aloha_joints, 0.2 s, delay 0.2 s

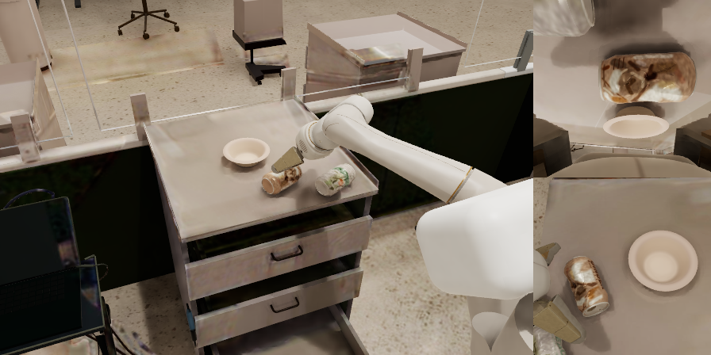R joints 8 29 31 50 -26 63 -163, 774 -34 864, 59 17 -78, -29 96 -1, 155. Camera -124 418 1554, 74 -30 -60, -38 -93 0
[0.132, 0.500, 0.542, 0.869, -0.446, 1.104, -2.840, 0.95]

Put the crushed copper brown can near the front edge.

[0.191, 0.518, 0.533, 0.853, -0.485, 1.084, -2.794, 0.96]
